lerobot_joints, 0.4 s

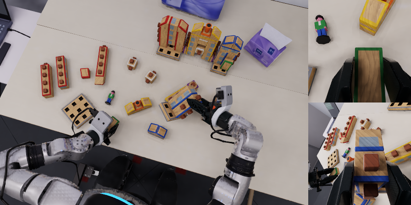R joints -63 -31 9 33 46 72 45, 384 -38 159, 28 87 -42, 56 -50 -66, 31. L joints 11 77 -24 -42 -74 16 33, 228 182 45, 72 -16 -68, -23 -97 -1, 31. Camera 137 -22 857, 26 12 -96, 43 -90 0
{"right_j1.pos": -62.5, "right_j2.pos": -30.7, "right_j3.pos": 9.3, "right_j4.pos": 32.9, "right_j5.pos": 46.5, "right_j6.pos": 71.5, "right_j7.pos": 44.7, "right_grip.pos": 38, "left_j1.pos": 11.1, "left_j2.pos": 77.0, "left_j3.pos": -24.5, "left_j4.pos": -41.7, "left_j5.pos": -73.9, "left_j6.pos": 16.1, "left_j7.pos": 32.8, "left_grip.pos": 37}

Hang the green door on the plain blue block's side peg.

{"right_j1.pos": -62.5, "right_j2.pos": -30.7, "right_j3.pos": 9.3, "right_j4.pos": 32.9, "right_j5.pos": 46.5, "right_j6.pos": 71.5, "right_j7.pos": 44.7, "right_grip.pos": 0, "left_j1.pos": -0.4, "left_j2.pos": 74.0, "left_j3.pos": -22.7, "left_j4.pos": -34.4, "left_j5.pos": -73.3, "left_j6.pos": 15.4, "left_j7.pos": 21.1, "left_grip.pos": 0}
